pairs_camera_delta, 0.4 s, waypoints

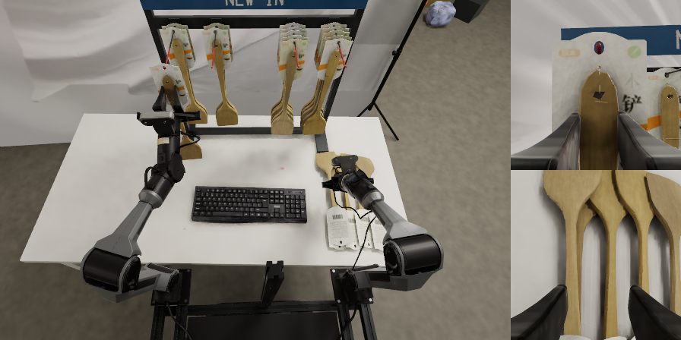R 320 45 999, 17 4 98, 98 -9 -17, 44. L -231 -212 748, -4 -98 17, 100 -3 4, 27. Camera 1016, 0 -51 -86

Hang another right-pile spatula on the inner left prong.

R: position x=-13 y=-13 z=+55 rotation rx=+2.4 ry=+0.6 rz=-1.1 grip=-1 | L: position x=+0 y=-2 z=+6 rotation rx=-0.5 ry=+0.4 rz=-0.1 grip=-27
